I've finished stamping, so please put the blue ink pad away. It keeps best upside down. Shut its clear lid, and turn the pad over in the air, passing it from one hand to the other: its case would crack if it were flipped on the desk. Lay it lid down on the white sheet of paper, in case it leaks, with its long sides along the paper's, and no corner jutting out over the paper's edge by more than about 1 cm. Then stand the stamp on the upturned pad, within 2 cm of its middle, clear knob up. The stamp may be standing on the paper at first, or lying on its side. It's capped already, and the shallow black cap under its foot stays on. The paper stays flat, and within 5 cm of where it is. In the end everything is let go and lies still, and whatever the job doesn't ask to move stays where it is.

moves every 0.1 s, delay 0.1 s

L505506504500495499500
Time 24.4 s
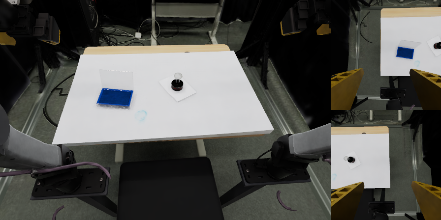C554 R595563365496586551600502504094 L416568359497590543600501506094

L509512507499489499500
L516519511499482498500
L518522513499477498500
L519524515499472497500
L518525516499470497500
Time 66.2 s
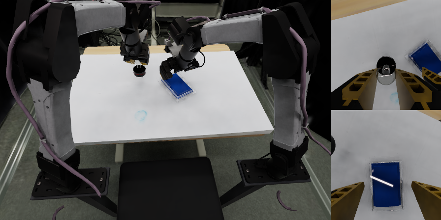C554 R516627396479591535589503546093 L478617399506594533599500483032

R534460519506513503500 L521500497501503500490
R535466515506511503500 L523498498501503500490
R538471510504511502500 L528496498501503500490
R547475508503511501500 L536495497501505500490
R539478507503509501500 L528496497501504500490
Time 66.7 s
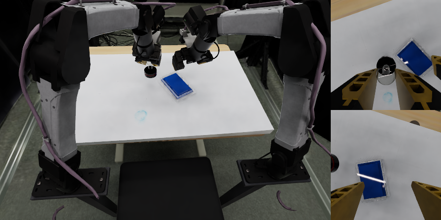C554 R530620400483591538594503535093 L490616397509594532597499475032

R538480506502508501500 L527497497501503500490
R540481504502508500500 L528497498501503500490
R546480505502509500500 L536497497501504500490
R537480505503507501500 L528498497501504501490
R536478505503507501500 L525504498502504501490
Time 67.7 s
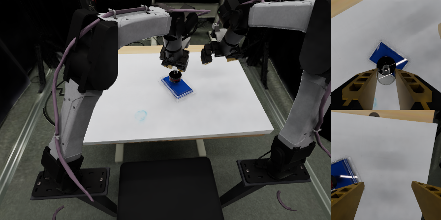C554 R559617402494593535599501515093 L515618392515594530592498461032

R508480503505502501500 L505508503501503501490
R505480502505501501500 L502509503501503501490
R505481502504501501500 L502509503501503501490
R504481501504501502500 L501509502501503502490
R504481502505501502500 L500512500500503502490
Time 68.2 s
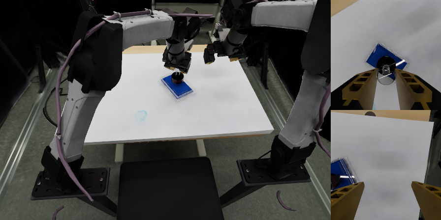C554 R561617402495594535599500514093 L517621392516594531591498459032

R503482503505501502500 L500514500500502502490
R503489502503501501500 L499512499500502502490
R501498502 L498511497499502502490
R500502501 L497511497499502503490
L497511497499502503490
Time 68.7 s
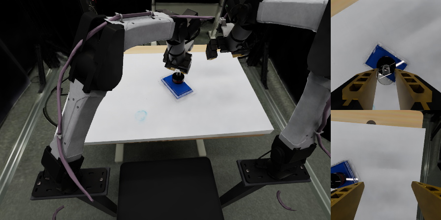C554 R562612402494592539599501513093 L518622393516594531591498458032

L497511497499502503490
L497510497499502503490
L497509498
L498506499
L499503499
L499500500
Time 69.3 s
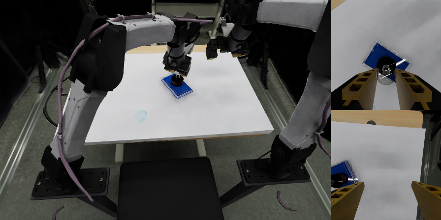C554 R562612403494592539599501513093 L517624392515594530590500456032

hold
hold
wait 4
L499499500500499500527
L499499500500499500527
L500499500500499500517
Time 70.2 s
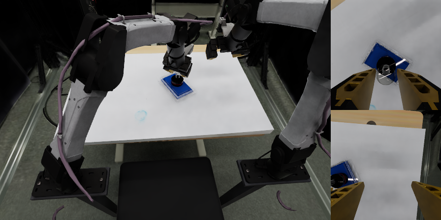C554 R562612403494592539599501513093 L517625392515594530590500456050

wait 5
L500493501501500499500
L501487501502500498500
L501476502504500496500
L501464502506500494500
L501450502509500492500
L501436502511500490500
L501430501512500489500
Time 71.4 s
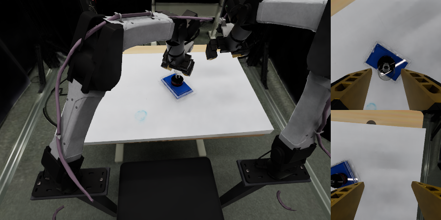C554 R562612403494592539599501513093 L517622392516594531590499456058

L500432501512500490500
L500451500509500492500
L500467501506500495500
L500479501504500496500
L500482501503500497500
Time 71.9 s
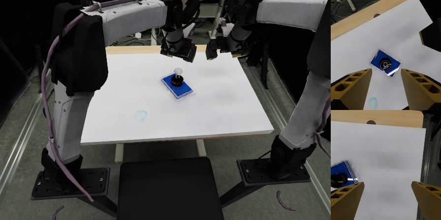C554 R562612403494592539599501513093 L517605392524589540590496456058

L500482501503500497500
L500482501503500497500
L500483501503500497500
L500484501503500497500
L500488501502500498500
L501494501
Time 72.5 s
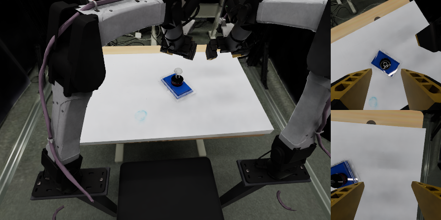C554 R562612403494592539599501513093 L517601392525587542589495456058

L501499502
hold
L500502501
L500503500
L500504500
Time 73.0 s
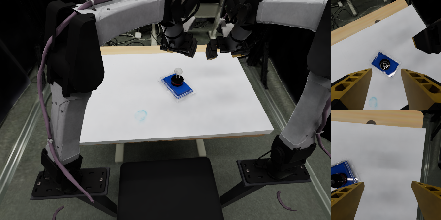C554 R562612403494592539599501513093 L518600393526586543589495456058

L500503500
L500503500
L500503500
L500504500
L500504500
L501505499
L500504500
L500504500
L500504500
L500504500
L500504500
L500504500
L500504500
L500504500
L500503500
hold
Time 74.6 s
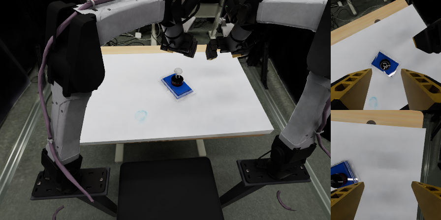C554 R562612403494592539599501513093 L518600393526587543589495456058

hold
hold
hold
hold
hold
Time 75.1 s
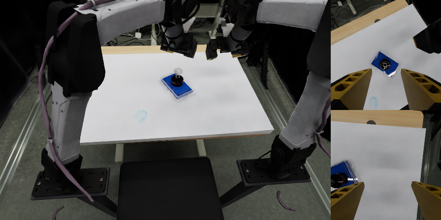C554 R562612403494592539599501513093 L518600393526587543589495456058

done
